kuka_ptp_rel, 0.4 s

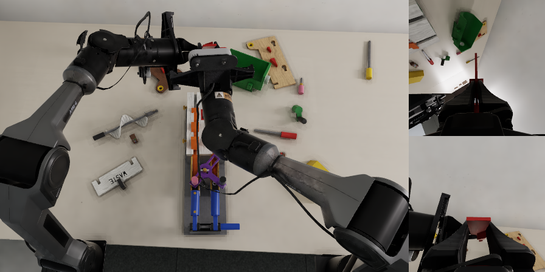R joints 56 104 -76 78 -47 -61, 413 31 298, 97 17 -15, 16 -98 -6, 26. L joints -14 107 -84 -68 49 -53, 446 56 245, 39 -78 -48, 85 11 51, 3. Camera -3 12 840, 38 3 -93, 5 -100 -1

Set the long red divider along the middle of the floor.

R: PTP_REL {A1 0.13, A2 0.00, A3 0.00, A4 0.00, A5 -0.03, A6 -0.25}
R: GRIP(39.1)
L: PTP_REL {A1 -0.03, A2 -0.21, A3 0.18, A4 -0.04, A5 -0.38, A6 -0.65}
L: GRIP(0.0)
